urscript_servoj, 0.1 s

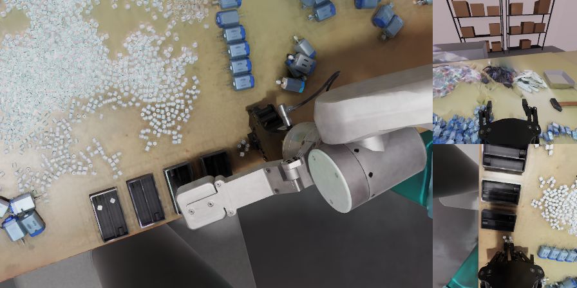R joints 94 37 -133 -127 62 55 2, 216 -151 9, 0 0 -100, 99 13 0, 5. L joints -11 16 -1 -116 -18 52 0, 570 232 254, 96 -13 -26, -14 -99 -1, 70. Camera 346 94 694, -16 -26 -95, -27 -91 30
servoj([1.6429, 0.6394, -2.3257, -2.2204, 1.0753, 0.9639, 0.0352]) # right
rq_move(236) # right
servoj([-0.1976, 0.2717, -0.0188, -2.0200, -0.3074, 0.9013, -0.0079]) # left
rq_move(0) # left

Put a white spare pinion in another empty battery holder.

servoj([1.6548, 0.6412, -2.3038, -2.2379, 1.0994, 0.9853, 0.0350]) # right
rq_move(255) # right
